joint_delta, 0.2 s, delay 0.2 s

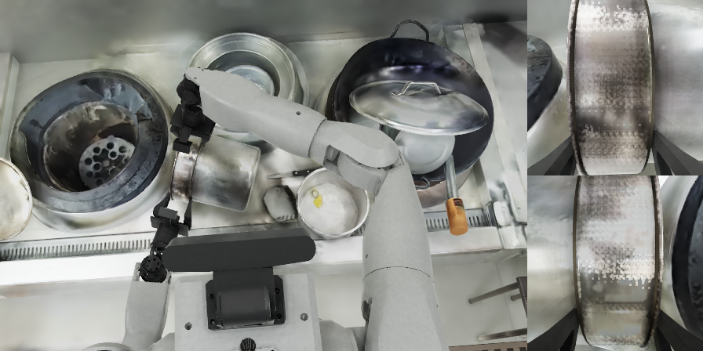R joints -70 -12 84 69 9 16 82, 602 132 213, -16 16 -97, 31 94 10, 57. L joints -28 12 -3 -111 1 -1 11, 471 185 119, 94 -31 -14, -32 -94 -11, 56. Camera 12 -23 1336, 39 -2 -92, -8 -100 -1

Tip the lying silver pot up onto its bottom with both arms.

R506475489538504490477459 L497506498483477507491459
